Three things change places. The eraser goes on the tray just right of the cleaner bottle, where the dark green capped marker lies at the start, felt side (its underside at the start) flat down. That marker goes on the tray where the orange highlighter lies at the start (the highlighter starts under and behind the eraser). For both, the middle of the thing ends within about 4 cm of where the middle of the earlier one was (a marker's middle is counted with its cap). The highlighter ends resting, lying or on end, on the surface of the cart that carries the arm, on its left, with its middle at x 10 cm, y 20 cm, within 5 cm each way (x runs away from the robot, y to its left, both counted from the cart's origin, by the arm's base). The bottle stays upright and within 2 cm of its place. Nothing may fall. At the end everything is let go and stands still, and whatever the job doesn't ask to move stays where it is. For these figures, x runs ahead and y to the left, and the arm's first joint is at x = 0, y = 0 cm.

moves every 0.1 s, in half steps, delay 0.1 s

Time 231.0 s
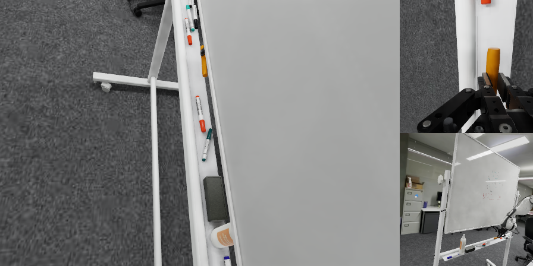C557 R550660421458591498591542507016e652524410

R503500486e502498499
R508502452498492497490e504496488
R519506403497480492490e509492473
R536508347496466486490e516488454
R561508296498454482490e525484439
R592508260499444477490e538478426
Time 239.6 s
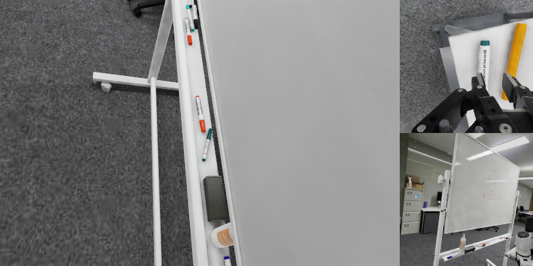C557 R675667336502596527506473596030e694514392

R522488486494500502500
R518490491
R516490495
R514490496
R513490499
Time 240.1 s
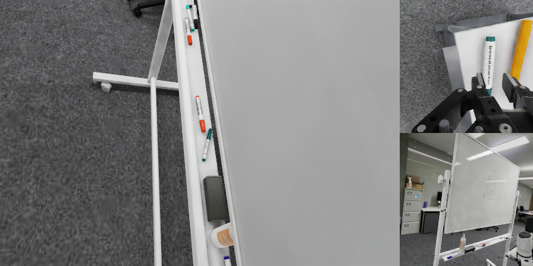C557 R676667335500597525505475597030e695514392

R513490499
R513490499
R513490499
R513490499
R512490500
R507490500
R503494505
R501496509
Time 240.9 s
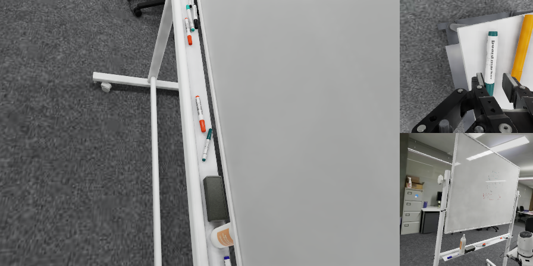C557 R678666333501597523506477597030e696514393

R499500510
R501500509
R501500509
R501500509
R501500509
R501500509
R501500509
R500500507
R500500507
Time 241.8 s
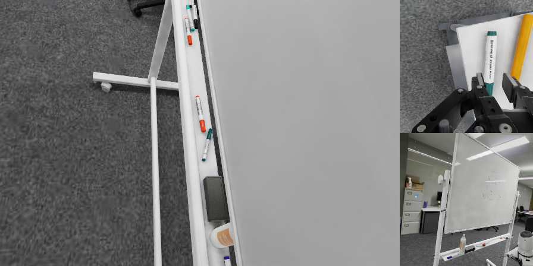C557 R678665334501597523507477597030e697514394

hold
hold
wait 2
R500516507
R499532510502498499500
R500542512
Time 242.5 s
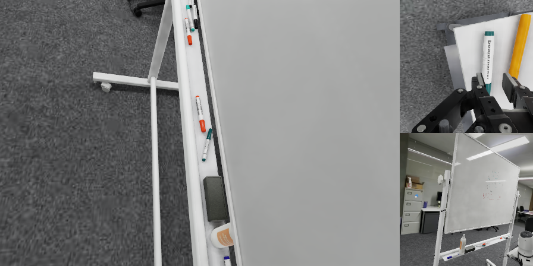C557 R678666335501597524507476597030e697514394

R499540506
R498544501
R496546498
R498546497
R497544495
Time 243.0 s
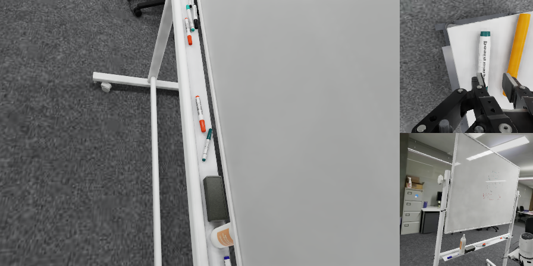C557 R678669337500597524506476597030e696514393

R498544497
R497544495
R498540494
R500538496
R500536496
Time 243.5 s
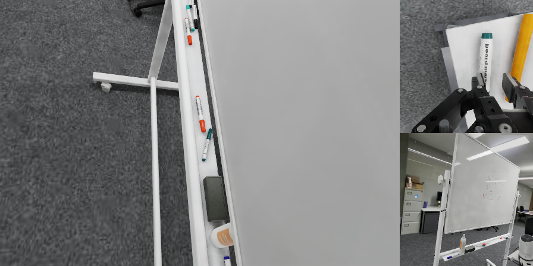C557 R678672338500597524506476597030e693514389

R498532494
R500530493
R499526491
R499526491
R499524491
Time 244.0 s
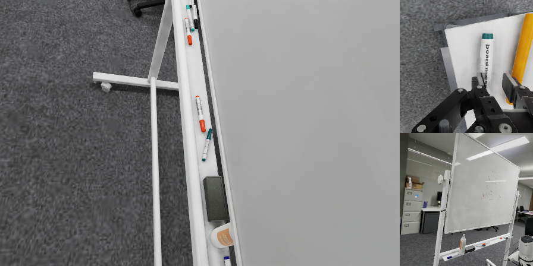C557 R678673339500597524506476597030e692515387

R499524491
R499524491
R499524491
R499524491
R501524494
R505520497
R506516498
R506510498
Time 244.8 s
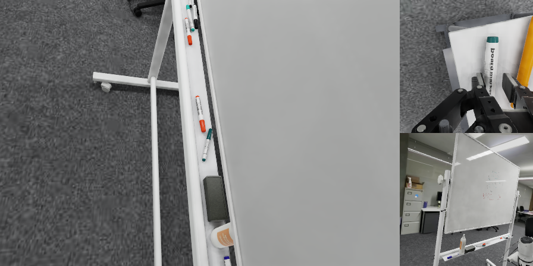C557 R677675338500597523506477597030e690515385

R506506498
R504504500
R504504500
R504504500
R503504501
R503504501
R503504501
R503504501
R503504501
R503504501
R503504501
R503504501
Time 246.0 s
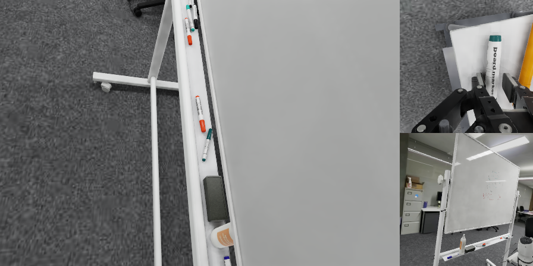C557 R677676337500597524506476597030e689515383

hold
hold
hold
hold
hold
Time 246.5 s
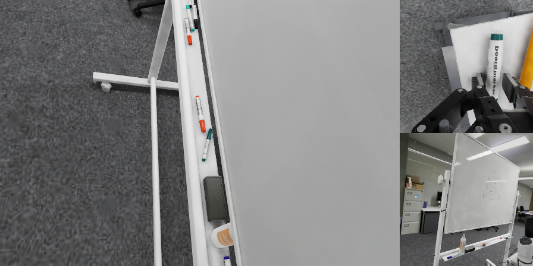C557 R678677337501597524506476597030e688516382

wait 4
R499498503498498501470
R499498503498498501470
R499498503498498501471
R499498503498498501483
R499498503498498501483
